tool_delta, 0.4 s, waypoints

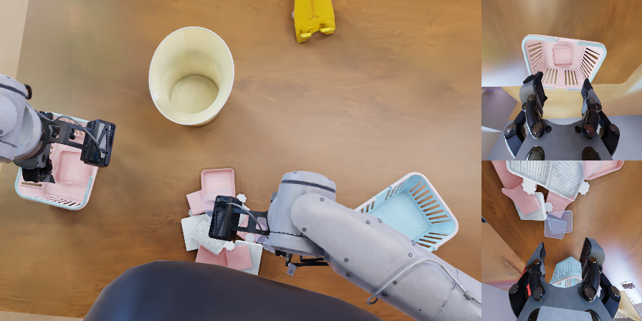R 73 978 70, -4 100 2, 18 -1 98, 70. L -314 927 180, 0 100 0, -12 0 -99, 69. Camera 1055, 0 98 18, 100 0 0

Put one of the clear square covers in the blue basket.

R512494509504494490499 L500500500500500500499
